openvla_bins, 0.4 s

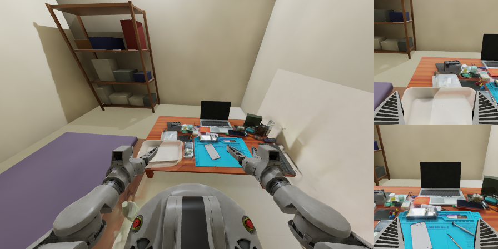R 279 123 544, 2 -26 97, 100 3 -1, 119. L -221 127 548, 1 -25 97, 100 0 -1, 119. Base. Camera 689, 0 -81 -59

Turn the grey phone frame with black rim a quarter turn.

128 128 128 128 128 128 252 128 128 128 128 128 128 252 143 134 129
